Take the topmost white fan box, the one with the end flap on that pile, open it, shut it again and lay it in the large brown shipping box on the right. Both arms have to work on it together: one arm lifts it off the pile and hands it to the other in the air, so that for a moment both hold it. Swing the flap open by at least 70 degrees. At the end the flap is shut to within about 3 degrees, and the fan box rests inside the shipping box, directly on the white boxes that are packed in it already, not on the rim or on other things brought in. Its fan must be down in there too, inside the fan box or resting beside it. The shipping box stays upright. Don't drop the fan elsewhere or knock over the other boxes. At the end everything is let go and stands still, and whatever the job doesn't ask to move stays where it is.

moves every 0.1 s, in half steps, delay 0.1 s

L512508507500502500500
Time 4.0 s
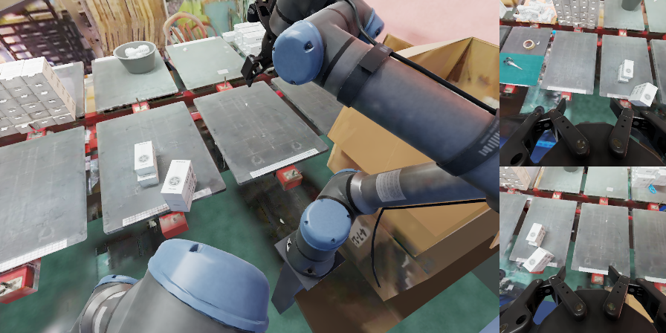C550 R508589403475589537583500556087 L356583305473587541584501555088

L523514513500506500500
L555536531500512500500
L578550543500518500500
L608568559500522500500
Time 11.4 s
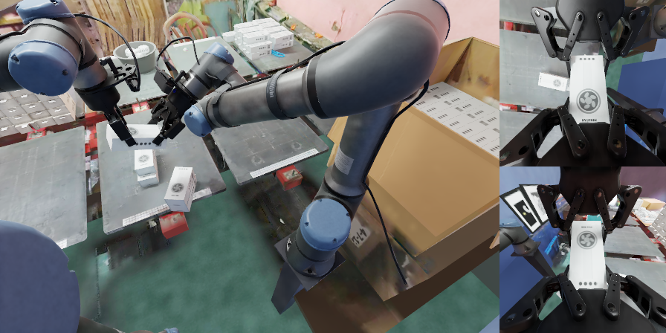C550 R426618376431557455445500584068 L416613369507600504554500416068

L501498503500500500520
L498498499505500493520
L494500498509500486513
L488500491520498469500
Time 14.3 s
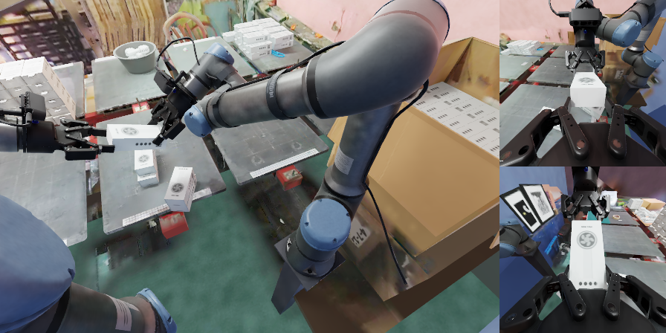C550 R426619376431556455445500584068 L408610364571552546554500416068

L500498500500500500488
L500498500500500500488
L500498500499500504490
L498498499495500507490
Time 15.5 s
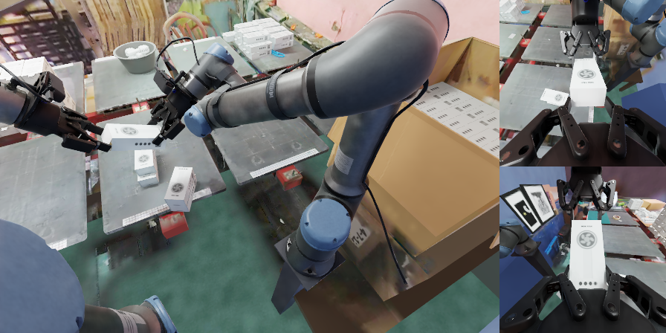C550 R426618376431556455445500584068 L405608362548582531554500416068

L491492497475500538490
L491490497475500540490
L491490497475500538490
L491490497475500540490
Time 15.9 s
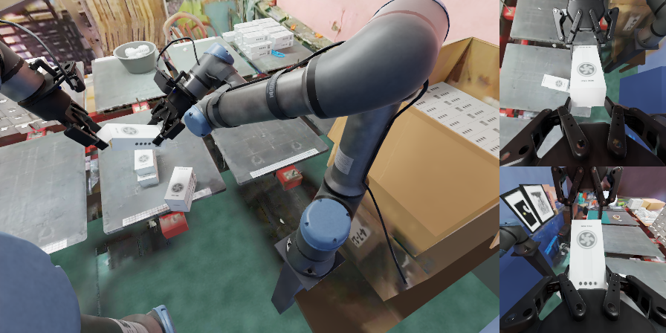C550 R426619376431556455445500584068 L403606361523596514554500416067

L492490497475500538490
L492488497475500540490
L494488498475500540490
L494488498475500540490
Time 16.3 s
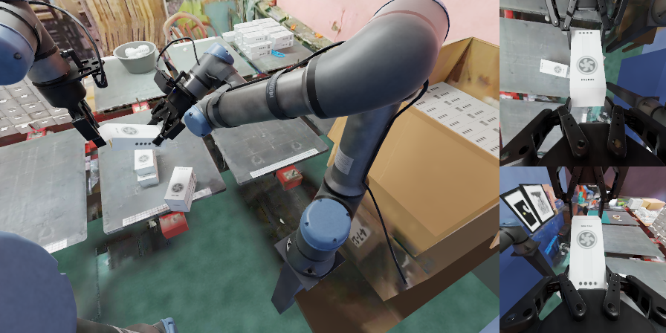C550 R426619376431556455445500584068 L402604360498600498554500416067

L496488499475500540490
L496486499477500539490
L498486499478500537490
L500488500479500535490
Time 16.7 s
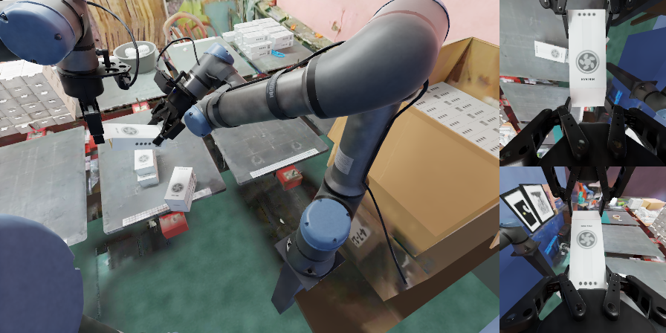C550 R426619376431556455445500584068 L402602360477596485554500416067

L499492502482500525490
L499496502489500517490
L500498500495500507490
hold
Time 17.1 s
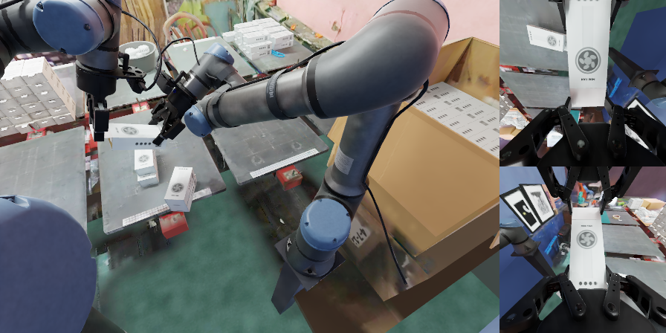C550 R426619376431556455445500584068 L402601360463590476554500416067

hold
hold
hold
L501498503499500502514
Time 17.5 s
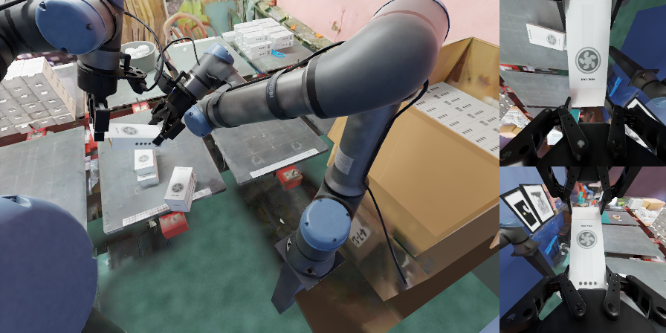C550 R426619376431556455445500584068 L402601360462589476554500416067

L503494503499500504510
L505488504499500504510
L507486505496500505500
L505490504
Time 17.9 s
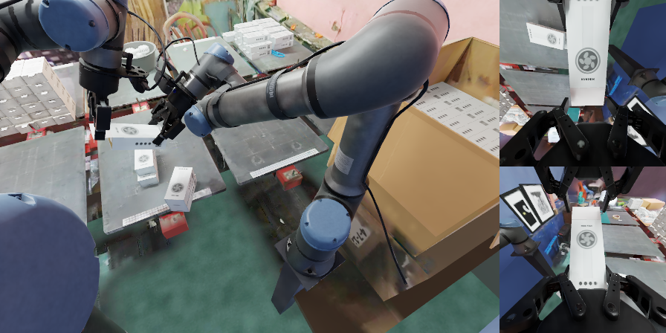C550 R426619376431556455446500584068 L402599360460588475554500416077

L503496503
L500502500505498493471
L500504500509498486471
L496508499522500468473
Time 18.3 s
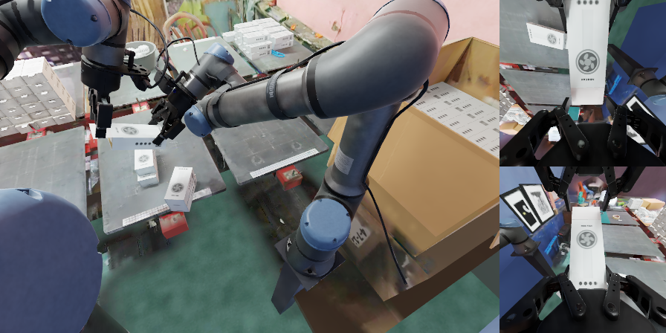C550 R426619376431556455446500584068 L403599361463590476554500416060

L497512497529500455488
L495514496535500445500
L499516497535500445500
L500516500538500444500
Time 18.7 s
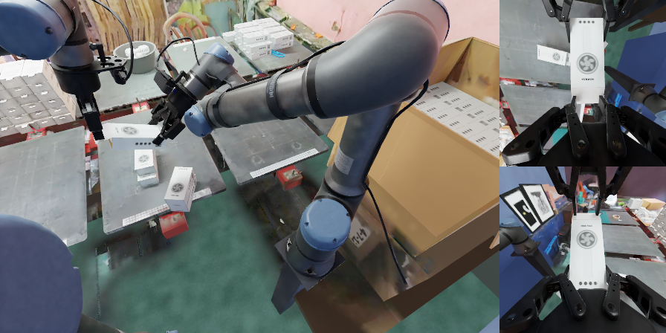C550 R426619376431556455445500584068 L402601360493600495554499416048

L502516501538500444500
L502516501538500444500
L504516501538500444500
L505514504538500444500
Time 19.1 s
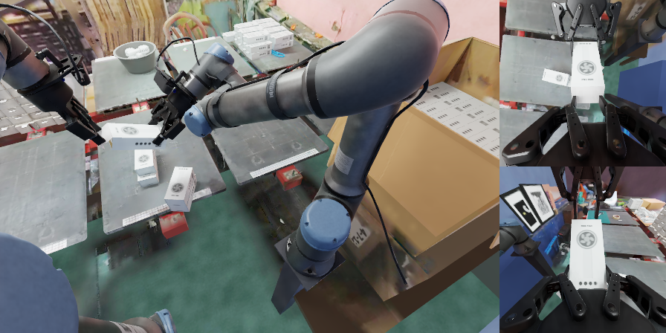C550 R426619376431556455445500584068 L403605361529594518554500416048

L507514505538500444500
L509512505535500445500
L511512506535500445500
L509508505531500452500
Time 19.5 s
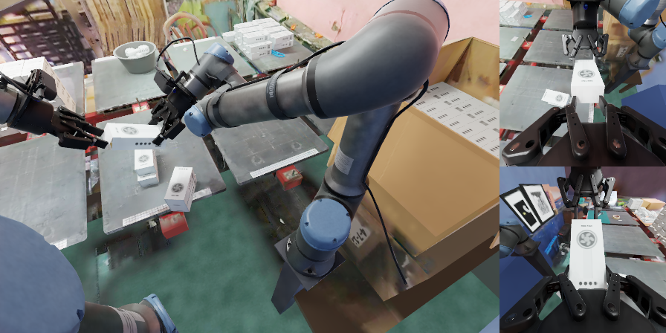C550 R426619376431556455445500584068 L404607362556575536554500416048

L507510505528500459500
L507506505521500467500
L507506505519500473500
L505504504511500481500
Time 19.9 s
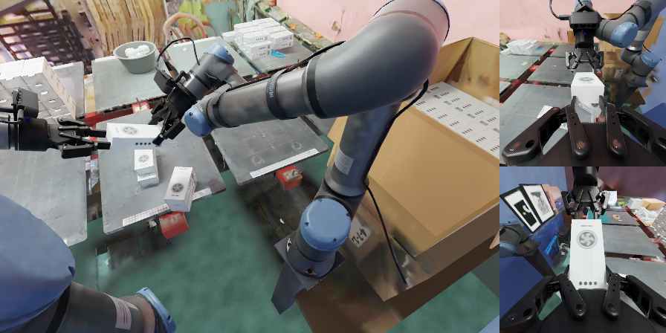C550 R426619376431556455446500584068 L406608363573550547554500416048

L504504501509500486500
L504504501505500493500
L503502499
hold
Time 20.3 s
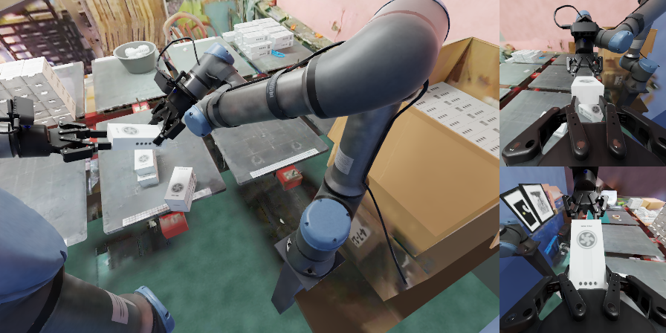C550 R426619377431557455446500584068 L406608363576544549554501416048

hold
hold
R506494500500502500490 L492494493500500500539
R514490503 L481488487500500500539
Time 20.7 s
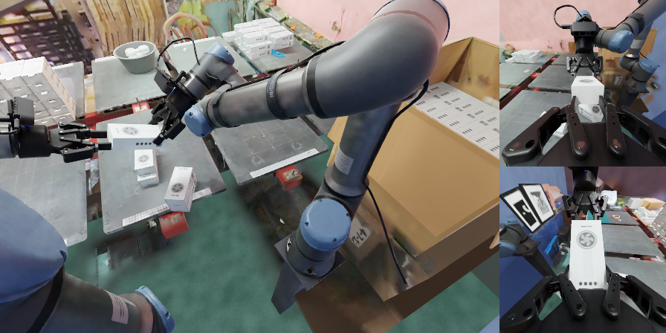C550 R426619376431557455446500584068 L406608363576543549554500416049

R546474513500510496490 L452472468500500500538
R572464524498516493490 L429460455500500500525
R607442535499524491490 L415452447500500500514
R622434540497528490490 L419454449
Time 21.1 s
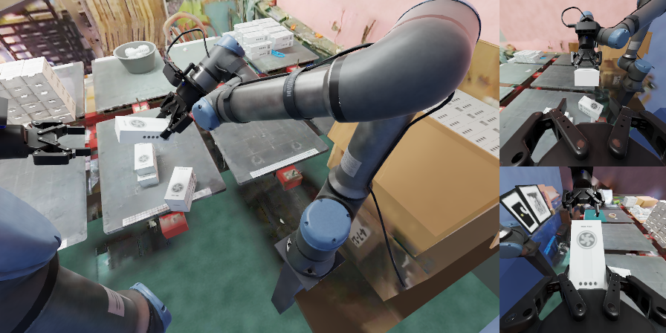C550 R437612380429558461453502588068 L395602356576543549554500416087

R633426543497530490490 L436464459
R633428543497532490490 L452474469
R633428543499530491490 L478488485
R635426543499532491490 L489494494
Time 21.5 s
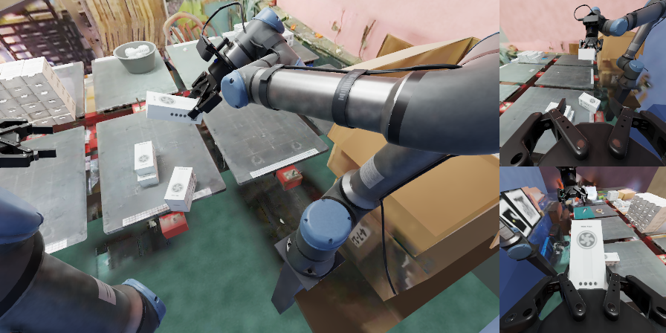C550 R458600386426562472469506595068 L386597350576543549554500416087

R636428541497530490490
R639432538497532490490
R641438533497532490490
R645442530497534490490
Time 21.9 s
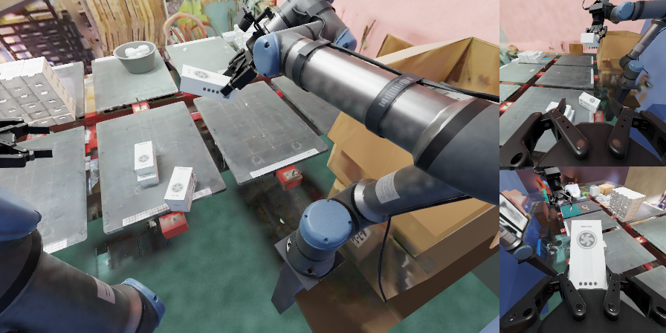C550 R487585394426566488491509599068 L386596350576543549554500416087

R648448527497534490490
R649450525498534489490
R652454522498534489490
R652452522498534489490
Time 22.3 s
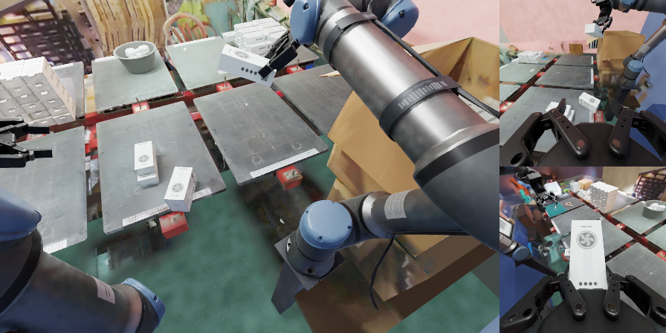C550 R513575399429571502513510599068 L386596350576543549554500416087

R654456521497534490490
R653458520497534490490
R653466514495532490490
R654470510495532490490
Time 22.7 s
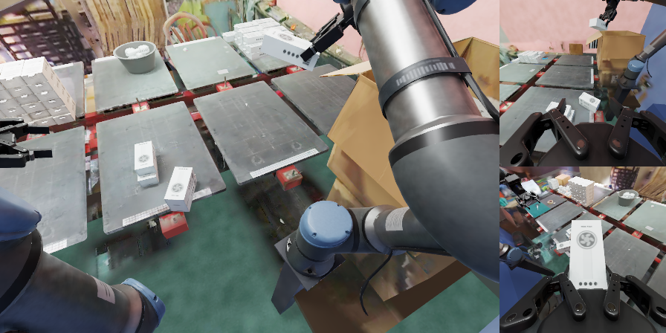C550 R541567402436575515535511593068 L386596350576543549554500416087

R657478502497532490490
R658484498497532490490
R659494490497530490490
R660498488497530490490
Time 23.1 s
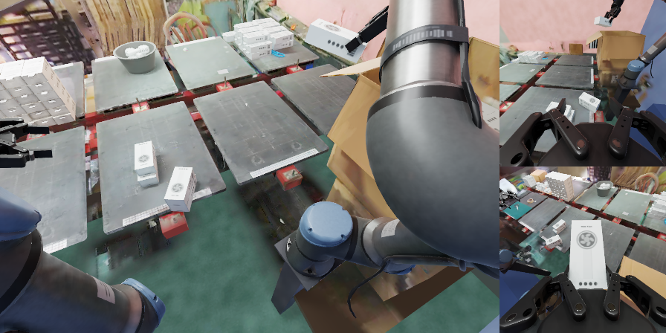C550 R566564402443578525551510586068 L386596350576543549554500416087

R661500485497530490490
R661500485497530490490
R661500485497528490490
R661502485497530490490
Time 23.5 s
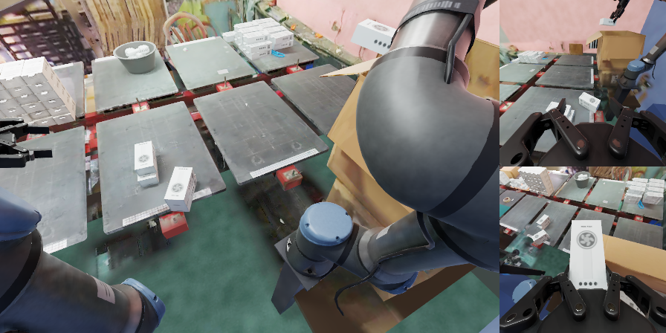C550 R595563400454582534567507574068 L386596350576543549554500416087

R659506484496528492490
R658512481496528492490
R654526482496524492490
R652540481496524492490
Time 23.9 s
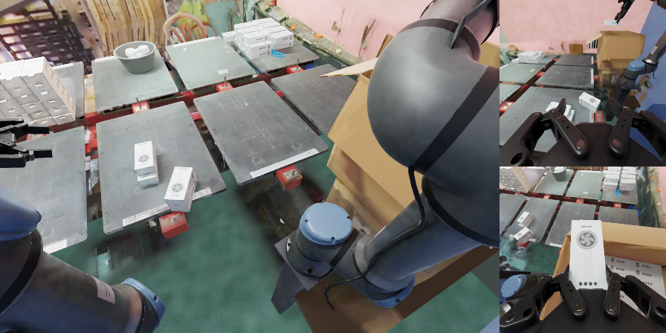C550 R628564396466585540580504559068 L386596350576543549554500416087

R646560479498520495490
R642570478498518495490
R625572478498514495490
R613568482497512497490
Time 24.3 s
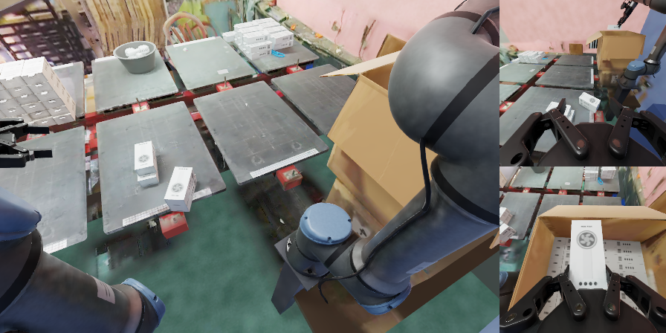C550 R650574393473586542586502551068 L386596350576543549554500416087

R580548487499508497490
R555534490500506500490
R524514494
R512512496
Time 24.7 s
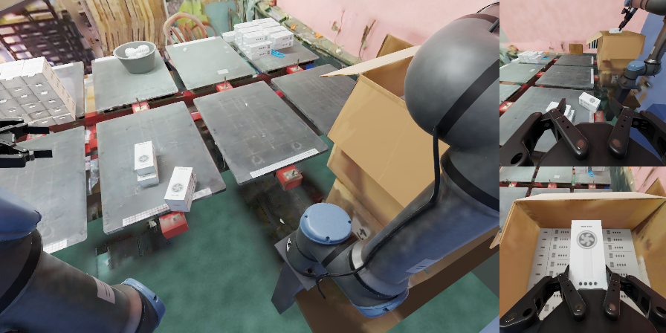C550 R664582391476587543589501546068 L386596350576543549554500416087

hold
hold
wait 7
R500512500
R500526500
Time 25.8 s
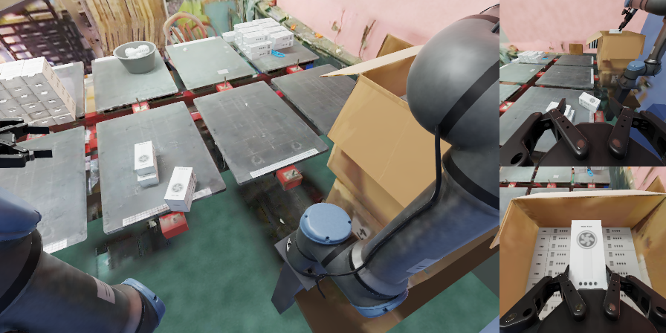C550 R665583391476587543589501546068 L386596350576543549554500416087

R500562500
R498586499501500498490
R498608499
R498612499501500496490
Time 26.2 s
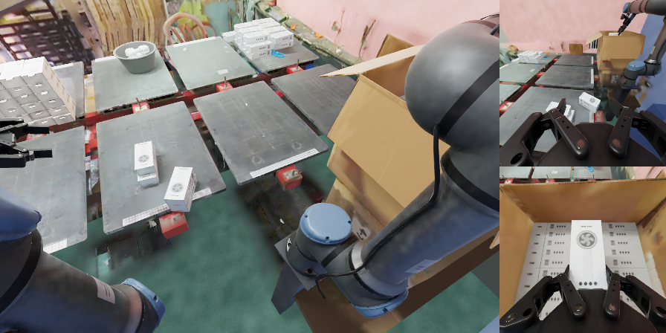C550 R665595391476587543589501546068 L386596350576543549554500416087

R500604500
R498592499
R499564502
R500550500
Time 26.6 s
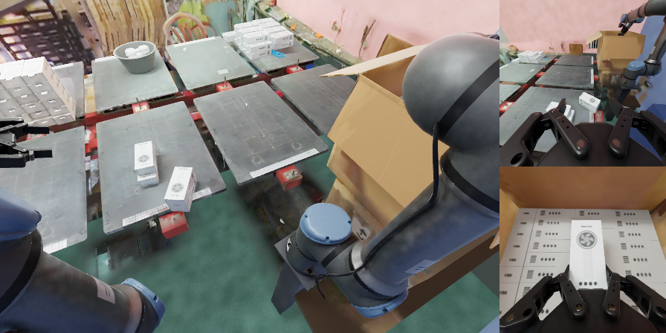C550 R665614391478587544589500546068 L386596350576543549554500416087

R500528500
R500520500
R500508500
hold
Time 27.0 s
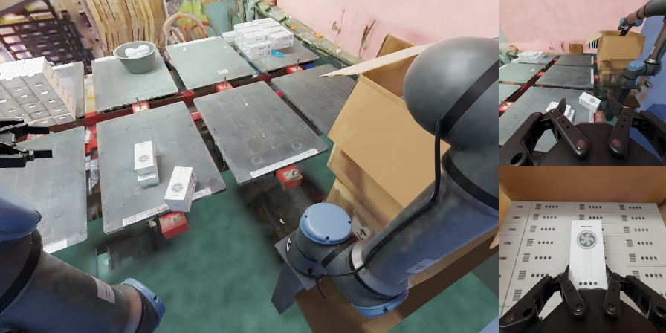C550 R665619391478587544589500546068 L386596350576543549554500416087

hold
hold
R500498500500498500520
R500498500500498500520
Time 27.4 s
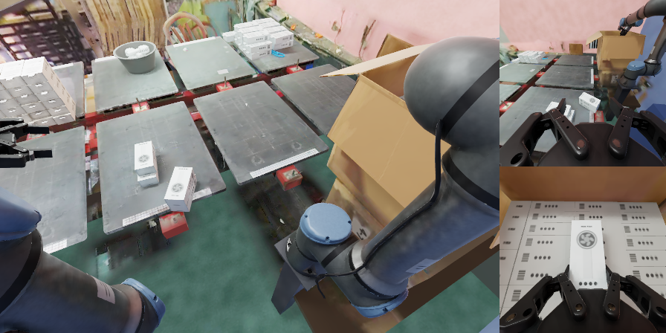C550 R665619391478587544589500546068 L386596350576543549554500416087

R502488494500500500520
R505480491500500500513
R511450481
R514428473
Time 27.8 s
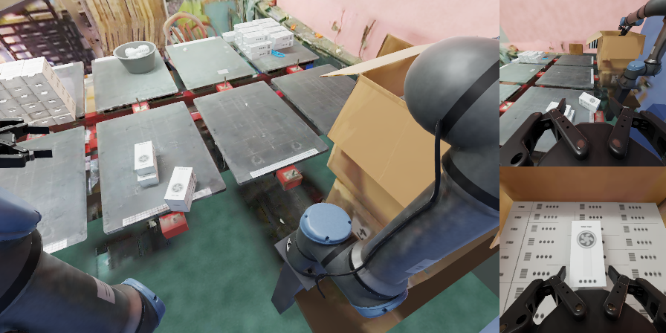C550 R665617390477587544589500546087 L386596350576543549554500416087

R514396473
R509378480
R505358491
R501352496
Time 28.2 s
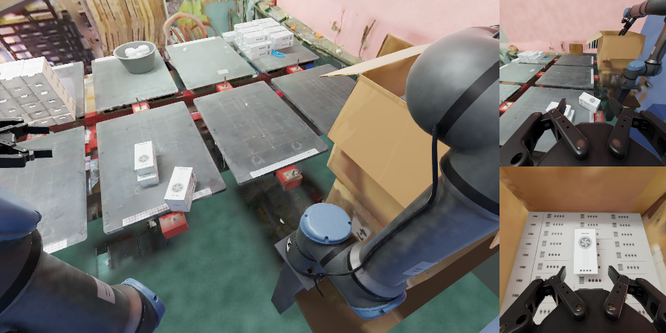C550 R668596385477587543589500546087 L386596350576543549554500416087

R500366500
R500384500
R500422500
R499446502
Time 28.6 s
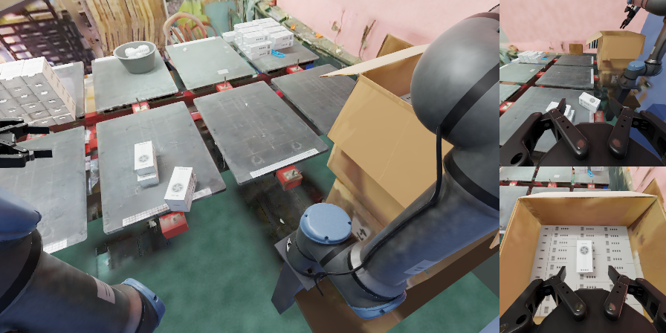C550 R668574385477587544589500546087 L386596350576543549554500416087

R499478502
R499490502
hold
hold
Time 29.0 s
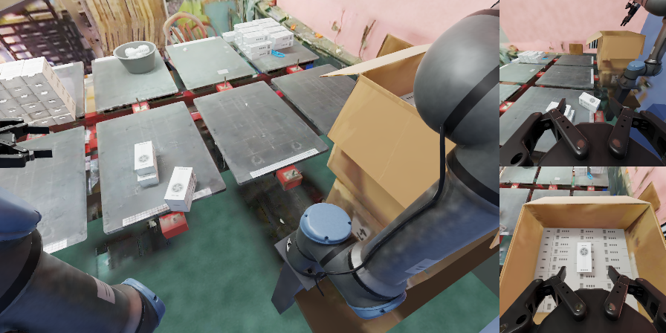C550 R668571385477587544589500546087 L386596350576543549554500416087

hold
hold
hold
hold
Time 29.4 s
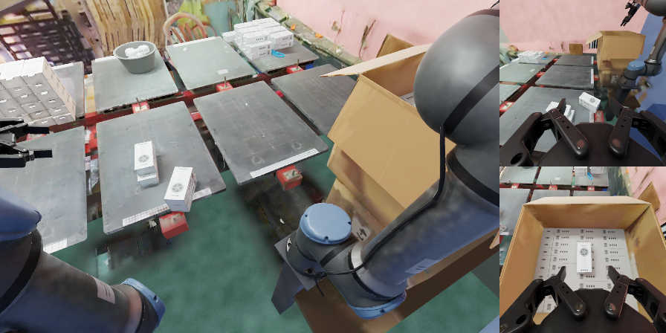C550 R668571386477587544589500547087 L386596350576543549554500416087

hold
hold
hold
hold
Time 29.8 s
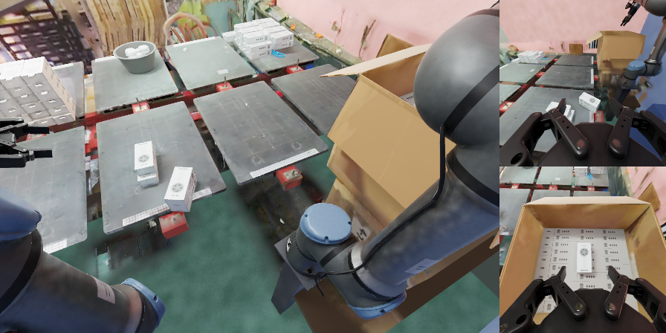C550 R667571386477587544588500547087 L386596350576543549554500416087

hold
hold
hold
hold
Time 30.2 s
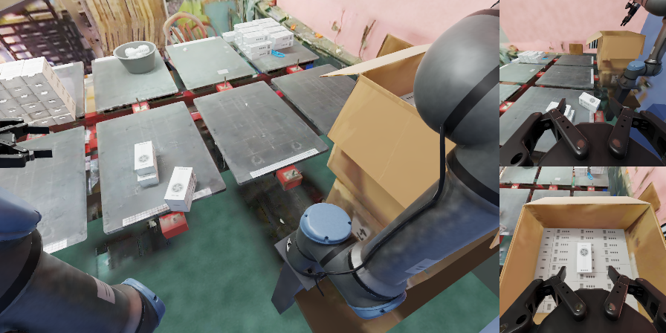C550 R667571386477587544588500547087 L386596350576543549554500416087

done
